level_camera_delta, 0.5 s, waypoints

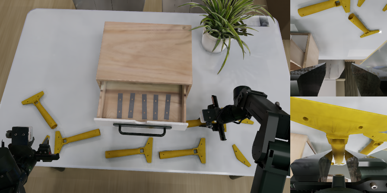R 218 907 275, -68 73 -2, 11 8 -99, 25. L -331 734 162, 1 67 74, -100 -1 2, 44. Camera 969, 0 92 39, 100 1 0

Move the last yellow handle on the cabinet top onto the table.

R467538497497502502487 L500500500500500500501
